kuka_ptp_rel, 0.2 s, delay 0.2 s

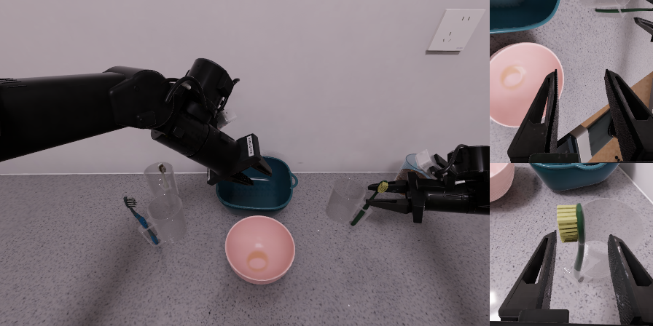R joints -12 122 -67 -9 68 -51, 442 -263 132, 39 85 -35, 91 -42 0, 41. L joints -32 124 -120 43 -22 -36, 411 8 219, 24 -65 -72, -11 -76 64, 41. Camera 114 36 495, 77 -1 -64, -1 -100 0

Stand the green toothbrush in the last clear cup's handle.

R: PTP_REL {A1 -2.29, A2 -0.49, A3 -1.30, A4 6.33, A5 1.50, A6 -4.90}
R: GRIP(41.7)
L: GRIP(41.6)
